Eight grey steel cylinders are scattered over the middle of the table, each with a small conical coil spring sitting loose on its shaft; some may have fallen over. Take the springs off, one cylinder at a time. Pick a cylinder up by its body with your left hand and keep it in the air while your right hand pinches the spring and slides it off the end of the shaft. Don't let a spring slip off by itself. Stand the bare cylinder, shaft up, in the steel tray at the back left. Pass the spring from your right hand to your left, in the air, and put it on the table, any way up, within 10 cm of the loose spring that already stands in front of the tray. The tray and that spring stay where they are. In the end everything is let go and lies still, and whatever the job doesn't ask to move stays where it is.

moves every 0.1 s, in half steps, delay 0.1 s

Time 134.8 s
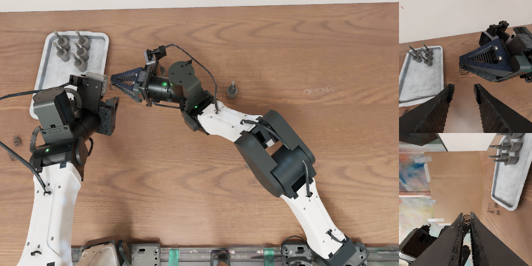C571 R440681350402498520499600501015 L440682339521561577596501474032

L508502545
L506498547
L500488542
L498484530
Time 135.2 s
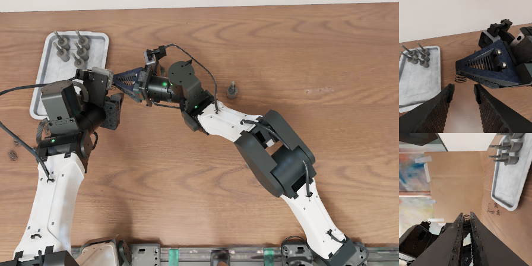C571 R440681350402498520499600501015 L442684343521562575596500473032

L497484524
L497486520
L496486518
L498488518502500500495
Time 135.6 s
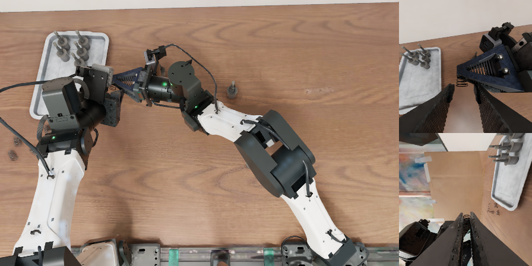C571 R440681350402498520499600501015 L442683344521562576596500473032

L498488518502500500495
L498490514502500500490
L499494508500500500490
L499494504502500500490
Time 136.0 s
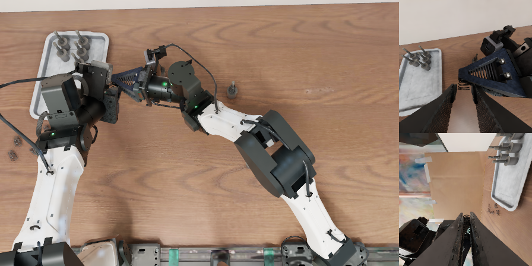C571 R440681351402498520499600501015 L441683346521562576596500474021

L502496502502500500490
L500496502500500500491
L500496500500500500491
R500500498500500500517 L500496502502500500495
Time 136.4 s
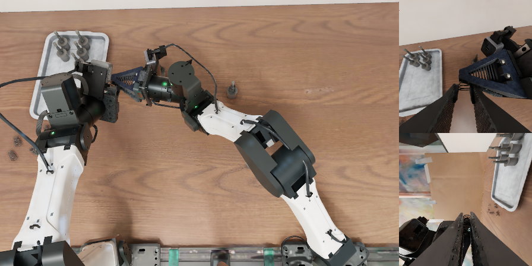C571 R440681351402498521499600501015 L441683346521562576596500474017

R500500498500500500517 L500496502502500500495
R500500498500500500510 L500498500500500500495
L501504496498500500505
L496506483
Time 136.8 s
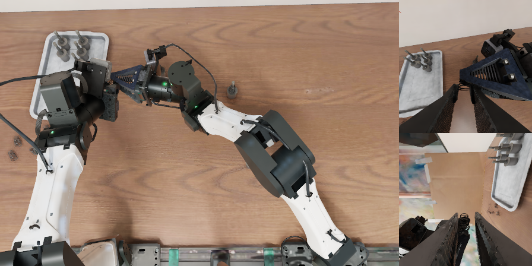C571 R440681351402498521499600501031 L441681347520561577596501474017

L490508470496496499500
R515500496502500498500 L464514439494488499500
R529500494506500499500 L439524411492482499500
R566500493525498497500 L405538398490474501500
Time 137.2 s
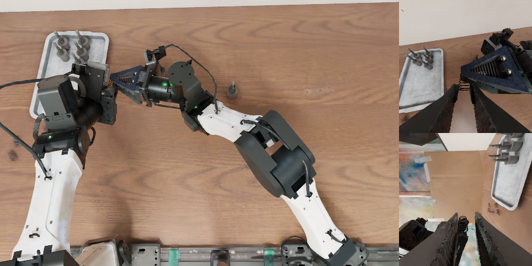C571 R440682350402499519499600500031 L439681343518562577597500477017

R596484493547496498500 L390546401490474501500
R613460501567496497500 L386558404488478498500
R613444503583494499500 L387562408486480498500
R599440497591490498500 L388562414488484498500
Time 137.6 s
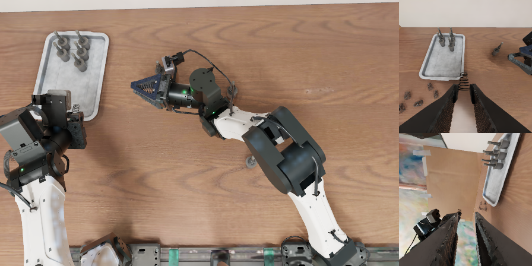C571 R456687350402498518502598522031 L413686326499566575600500501017

R590452490592488494500 L390564421488486498500
R584462489592488494500 L391574425486486496500
R582460489596486495500 L394574429489486494500
R580460490596486495500 L392568435490484497500
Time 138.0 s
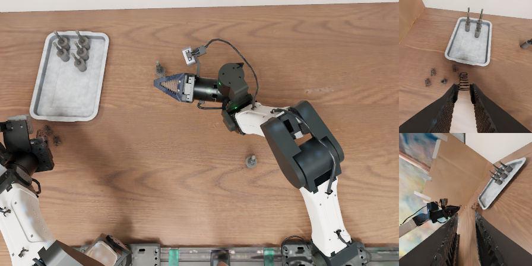C571 R469685350401496510503581559031 L391697314488572569598499518017

R580460490596488495500 L385560442494484501500
R578458488598488495500 L393562455496484503500
R576460488598488495500 L408572464496486501500
R570460489595486497500 L448582481496490499500
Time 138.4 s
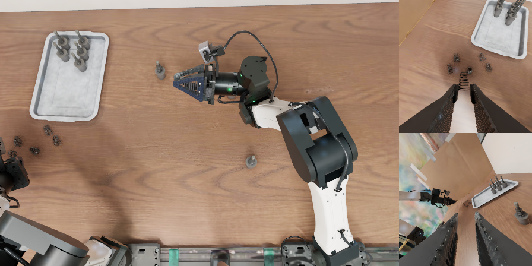C571 R479684351400497504501554584031 L373706306480574564596500529017

R568466489591488496500 L475586493496492497500
R556470489577488496500 L499580496497496496500
R548466490569490497500 L517586490493496489500
R534464490554494501500 L524572487494496487500
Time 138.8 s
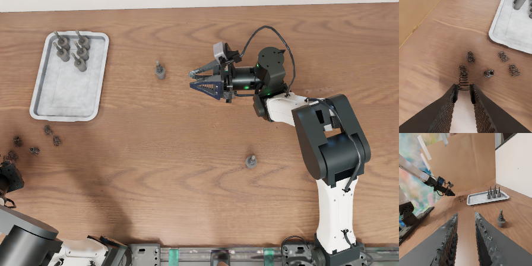C571 R488683351400500496497521598031 L365716307474572564594504533017

R525460493546496502500 L524556489493496489500
R519462494530498502500 L526540489495498491500
R516464498522500503500 L526532489495498491500
R514462500518502502500 L526530487495500489500
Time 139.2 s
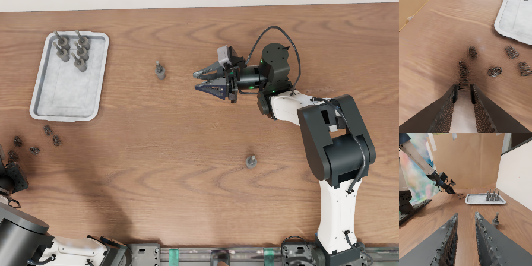C571 R490683350400501493493506600031 L364720307474573563594504535017

R514464502514502502500 L526528487497500490500
R514464502512502504500 L526528487497500492500
R514464502512502504500 L526528487497500492500
R512470502508502503500 L519522490497500492500
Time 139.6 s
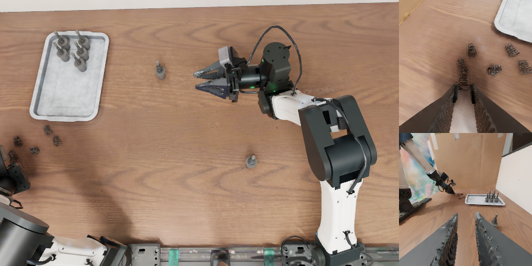C571 R491681350400501493493500600031 L366723306475575562594502535017

R506482501 L511512495
R502496500 L504504497
L504502499
L504502499
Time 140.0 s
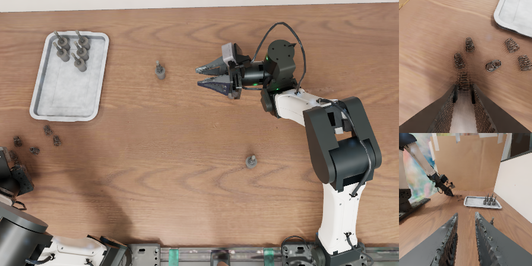C571 R492678350400500494494498600031 L367724306476575561594501535017

R500504500 L504502499
R500504500
R500504500
R500504500
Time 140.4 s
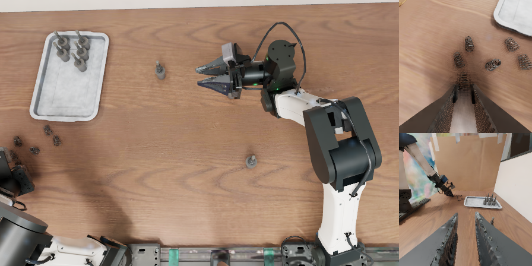C571 R492678350400500494494498600031 L368724306476575561594501535017

R500504500
R500504500
R500504500
R500504500 L500498502500500500514
R500504500 L500498502500500500514
R500504500 L498498502502500500508
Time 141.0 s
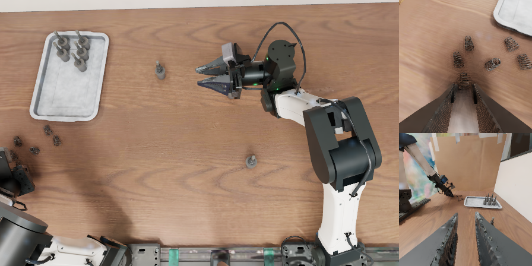C571 R492678350400500494494498600031 L368724306477576561594501535030

R500504500 L498498500
R500504500 L498482502
R500504500 L500470502
L501426506506508503500
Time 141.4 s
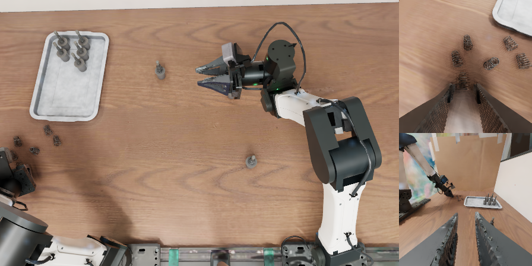C571 R492678350400500494494498600031 L370725305479577560594498535030

L496380512513514508500
L522368549524524515500
L554378578532530520500
L599416592530534514500
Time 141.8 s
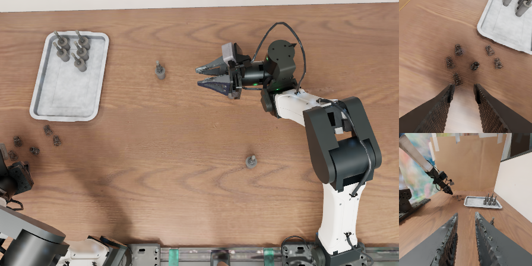C571 R492678350400500494494499600031 L374712308484574565596495529030

L626446596527534506500
L633466590526530499500
L632470586525526495500
L630474584523522495500
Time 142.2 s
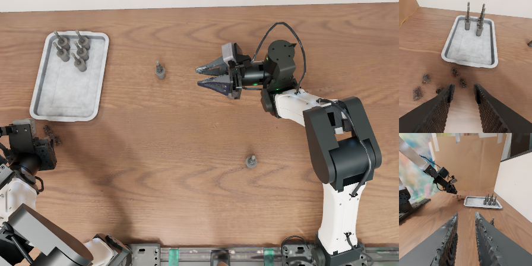C571 R492678350400500494494499600031 L395705324496563578600498506030

L628478584521520495500
L624484581519518494508
L618490580519516494508
L614506580515514494508
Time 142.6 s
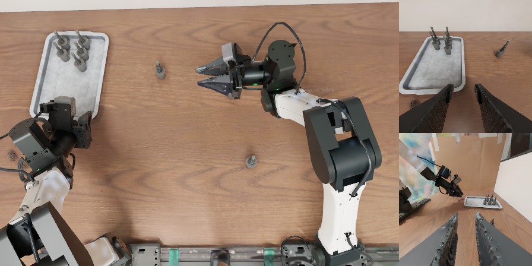C571 R492678350400500494494499600031 L419700340513550586599497486036

L614518580511514493500
L612524582511514495505
L607522589514514498500
L594520597518512500500
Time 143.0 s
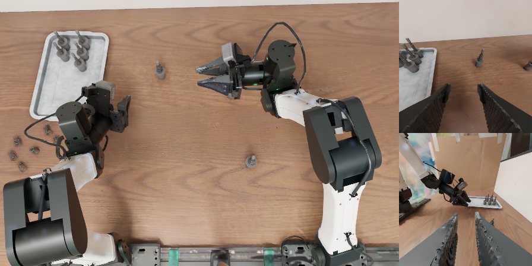C571 R492678350400500494494499600031 L443704353529542586595496470044

L584522600522512501500
L559530585518508500500
L541536570514506502500
L519526551512500502500
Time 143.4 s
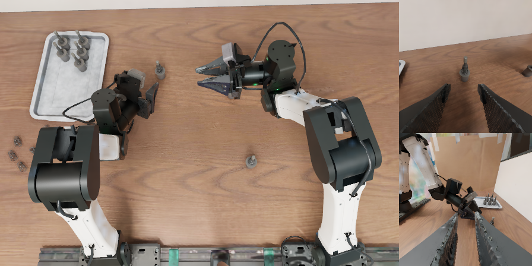C571 R492678350400500494494499600031 L459713366541534585591497458044

L509512540510498501500
L500498528508496501500
L497486526510496503500
L495482524510494503500
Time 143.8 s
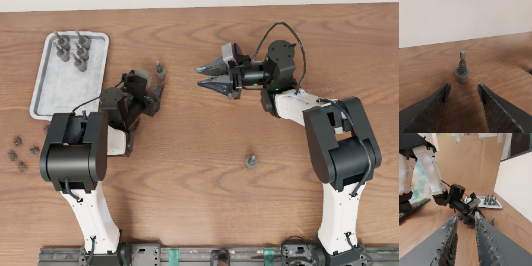C571 R492678350400500494494499600031 L461717368542533585590497457044

L495482522510494503500
L495484522508494503500
L495484520508494503500
L496488516506496503500
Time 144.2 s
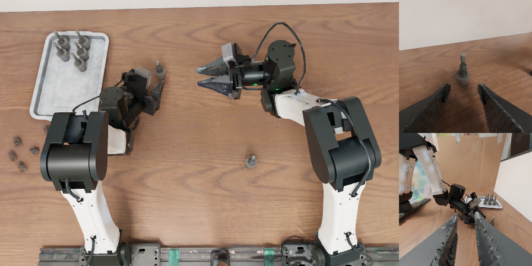C571 R492678350400500494494499600031 L461715370541532586590499457044

L495494509
L497498506
hold
hold
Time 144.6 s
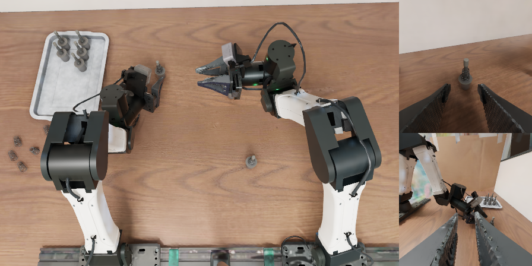C571 R492678350400500494494499600031 L460714371540531586591500458044

hold
hold
L503502504
L505506507
L512518518
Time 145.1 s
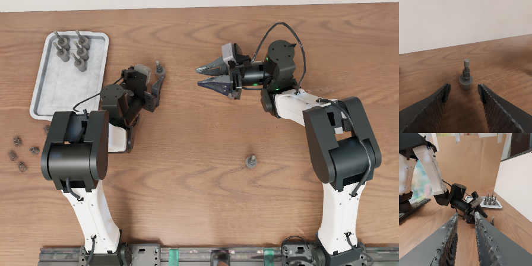C571 R492678350400500494494499600031 L460715372540530587591500458044

L515526524
L516530528
L516530528
L511520524
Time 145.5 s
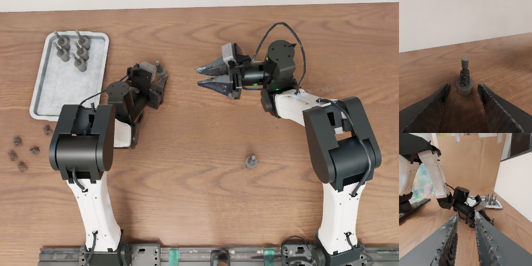C571 R492678350400500494494499600031 L463719376540531586591501458044

L506514515
L501506506
L500504502
hold
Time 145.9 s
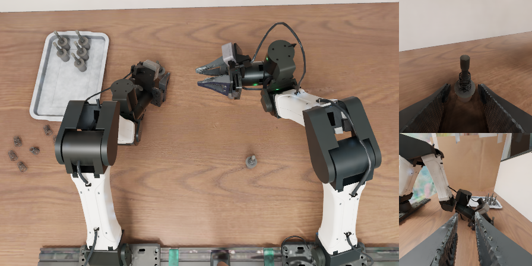C571 R492678350400500494494499600031 L464721378540531586591501458044

hold
L502502500500500498491
L502502500500500498491
L502502500498500498482
L502502500498500498482
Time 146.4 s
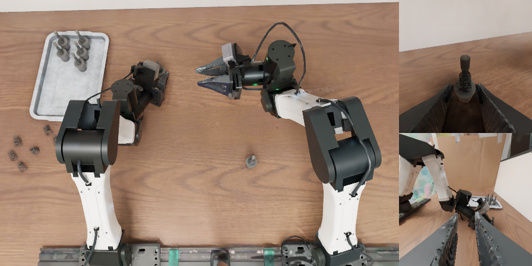C571 R492678350400500494494499600031 L464721379540530587591501458033

L500500500498500498482
L500500500500500500483
L500484500500500500491
L500468500500500500491
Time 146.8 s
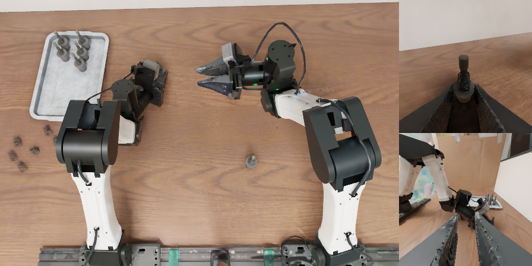C571 R492678350400500494494499600031 L464721379540530587591500458026

L499420494500506500491
L500374488502510500490
R488502500 L497344447510524499490
R476502499500496500500 L496332407518538500490
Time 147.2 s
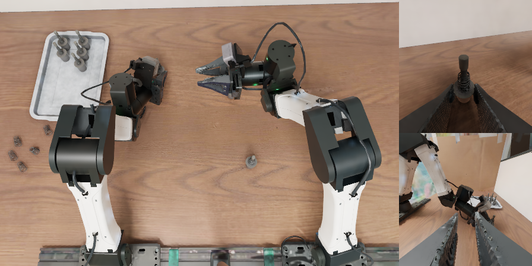C571 R492678350400500494494499600031 L465712376542536583590497456026

R444500499 L491368370514550500490
R414494497502494500500 L496400352512556502490
R400484497506496501500 L518424367512558502490
R407480502508500503500 L535430388516558500490
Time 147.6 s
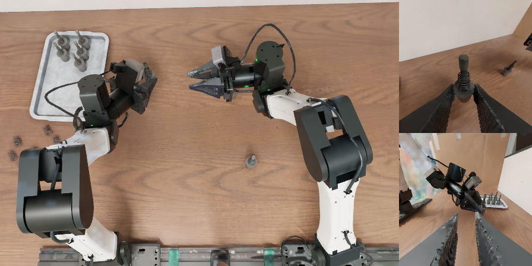C571 R485681348401501489489502599031 L461697360556536575581495442026

R434480509508504503500 L543444433518546500490
R454484514504506503500 L540460461518534500490
R472484512504506503500 L527474477512522500490
R480482511504506503500 L517476482510516499490
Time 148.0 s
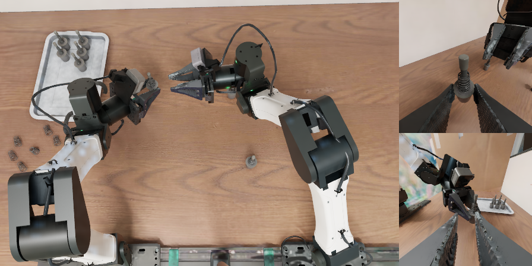C571 R475681347401501488488500599031 L465692351569534565569498428026

R485482510 L512476485510512499490
R485482508 L512476487510512499490
R485482506 L510476489508510499490
R485482506 L510476489508510499490
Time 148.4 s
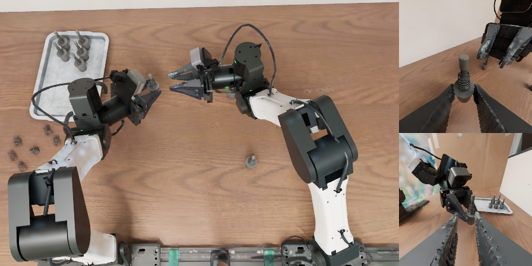C571 R475681348401501490490500599031 L466692350570533563568498427026

R487486504 L507476491508508499490
R494490503 L505478495508504501490
R497496504 L502484498506502501490
L500494500
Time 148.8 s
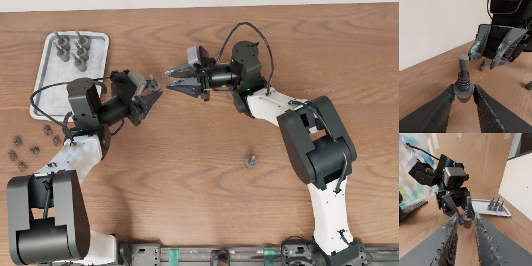C571 R473679349400500490490498600031 L467689349572531562565500424026

hold
hold
hold
R492500499
R482500500
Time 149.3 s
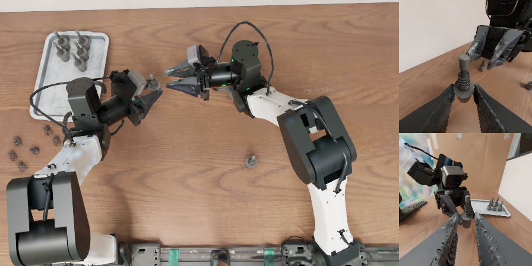C571 R473679349400500491491498600031 L467689349572531562565500424026

R464502497
R450504497
R454506498
R466504499
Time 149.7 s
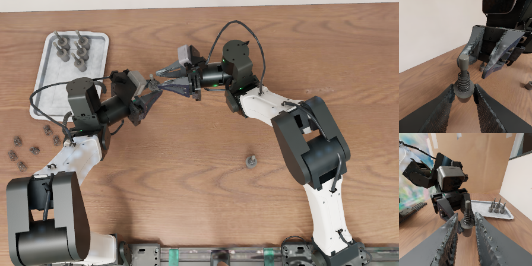C571 R467678348401500490490499599031 L467689349572531562565500424026

R485502504
R495504505
R499504504
R499506504
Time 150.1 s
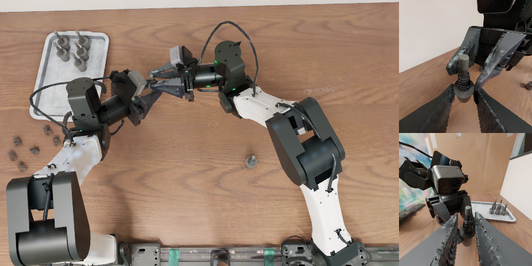C571 R464678348400500490490499600031 L467689349572531562565500424026

R500504502500500500495
R500506502500500500495
R500504502500500500490
R500502500500500500490
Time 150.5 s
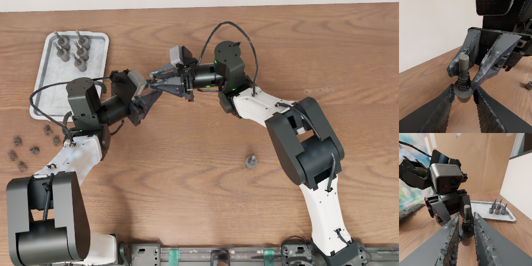C571 R464679348400500490490499600023 L467689349572531562565500424026

R500498500500500500490
R500498500500500500491
R500490500500500500492
R500484500500500500493
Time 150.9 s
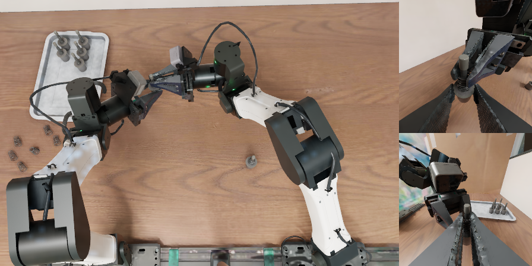C571 R464679348400500490490499600015 L467689349572531562565501424026

R500464500502500500495
R502444498502500500495
R503420496506500503505
R505396495507500505500
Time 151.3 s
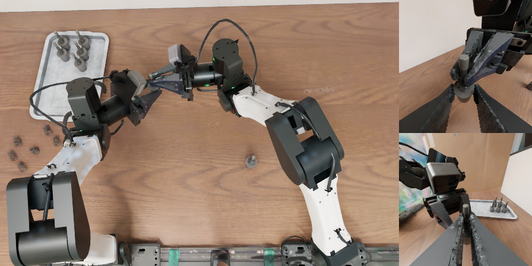C571 R463679349400502490490503599014 L467689349571531563566501425026

R505382495511500508500
R505370495515500508500 L503500496
R507380493515500508500 L503502496
R507396493517502510500 L505502495
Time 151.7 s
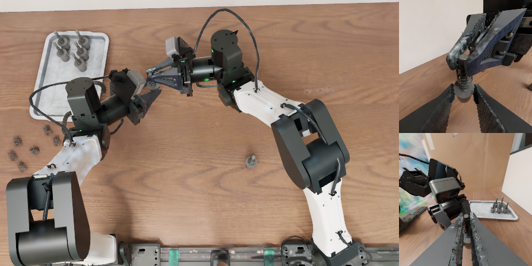C571 R463672349401503490490506599014 L466689350571531563566501425026

R507422493513502508500 L505502495
R507448493509500505500 L503502496
R507454493507500505500
R507456493507500505500
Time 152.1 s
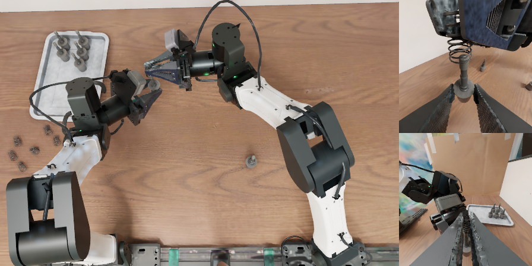C571 R463666349400502490490502600014 L467689349572531562565500424026

R507456493507500505500
R507456493507500505500
R507458493505500505500
R505466495
R504484497
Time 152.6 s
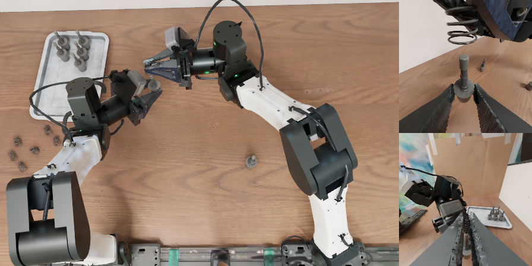C571 R464661348400500490490499600014 L467689349572531562565500424026

R502498500
R500506500
R500506500
R500506500
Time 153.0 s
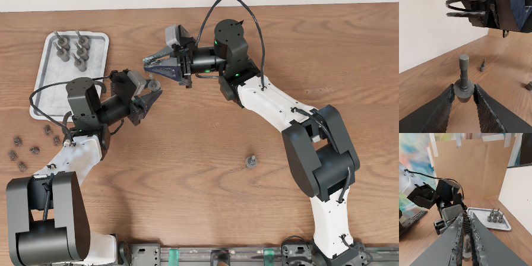C571 R464660348400500490490499600014 L467689349572531562565501424026

R500506500
R500506500
R500506500
R500506500
R500506500
R500506500
R508508501494500499500 L484502498500496500490
R514510502490502499500 L469502494500492500490
R514520500470502500500 L427504500500480500490
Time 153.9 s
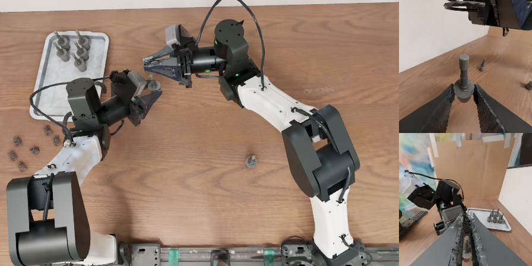C571 R464660348400499490490499600014 L467689349572531562565500424026

R516530500454506500500 L388502511502468500490
R512538502434508499500 L357506529502454500490
R504546503419510499500 L345510542502448500490
R497546506411512500500 L341520559500444500490
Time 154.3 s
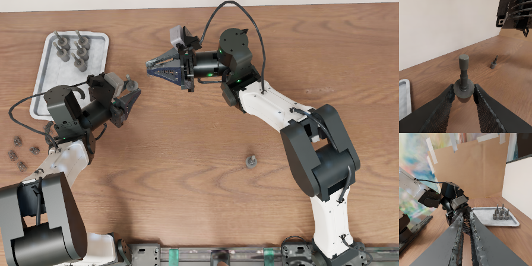C571 R466662347400495493492520598014 L447689351558529576579503439026

R491552507407514500500 L335536571495438495490
R485556506405514499500 L331532584495436495490
R477560503405512501500 L327522590497432496490
R475560503405512501500 L324522592498430498490
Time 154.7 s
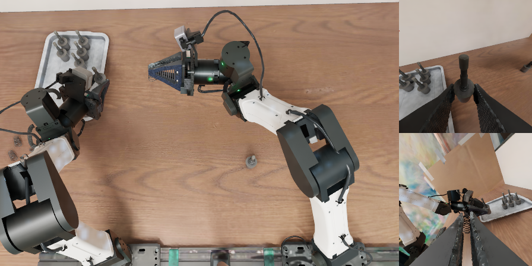C571 R465665347400492500496553585014 L427694360538530587591501460026

R477568507405514501500 L322528591501428496490
R477574507403514501500 L327540590501428496490
R477576507405514501500 L329550586501428496490
R477576507409514500500 L361566574501438496490
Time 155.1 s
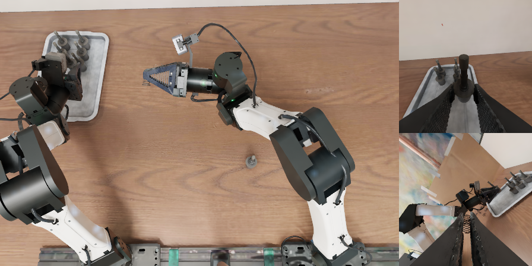C571 R461670346401491509497586551014 L402701376507531595600501492026

R477576507413514501500 L389578562501448496490
R481572508424512498500 L421580544501460496490
R483574506432510497500 L445574535500468498490
R487570504448508495500 L458548527502476498490
